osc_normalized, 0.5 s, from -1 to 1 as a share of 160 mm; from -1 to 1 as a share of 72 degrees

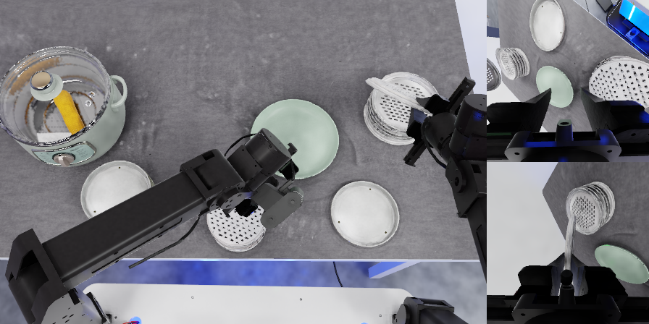R 383 -309 211, 83 9 -54, -53 41 -74, 9. L 261 -44 135, 29 -38 -88, -52 71 -48, 56. Camera -1 -3 884, 37 2 -93, 0 -100 -2

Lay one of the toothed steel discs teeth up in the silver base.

[0.000, 0.000, 0.000, 0.000, 0.000, 0.000, 1.00, 0.017, -0.021, -0.174, -0.003, 0.001, -0.001, -1.00]
